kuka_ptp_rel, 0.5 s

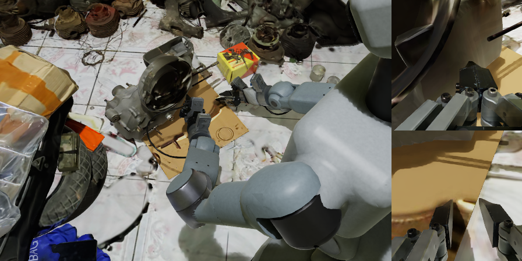R joints -54 70 9 49 23 2 -12, 563 -255 13, 78 23 -58, 24 -97 -5, 30. L joints 27 -83 59 -42 -39 -22 -21, 604 -113 118, 81 -52 -27, -58 -77 -26, 0. Camera -45 481 1321, 37 -36 -86, -70 -71 0

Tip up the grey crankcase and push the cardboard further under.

R: PTP_REL {A1 -0.13, A2 -0.08, A3 -0.03, A4 0.34, A5 0.07, A6 -0.18, A7 0.11}
R: GRIP(30.4)
L: PTP_REL {A1 0.16, A2 -0.05, A3 0.04, A4 0.03, A5 -0.02, A6 0.23, A7 -0.14}
